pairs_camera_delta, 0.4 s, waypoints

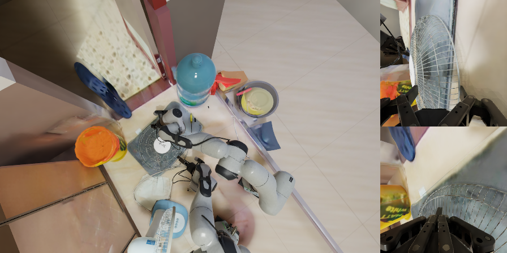R -287 13 1137, -58 28 77, 78 -8 62, 0. L -78 255 1118, -67 -38 64, 45 47 76, 87. Camera 1191, 0 -17 -99

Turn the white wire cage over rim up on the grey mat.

R: position x=+2 y=-1 z=+2 rotation rx=+0.2 ry=+0.8 rz=-0.4 | L: position x=-3 y=-8 z=-40 rotation rx=+7.9 ry=-10.5 rz=+1.9 grip=-1
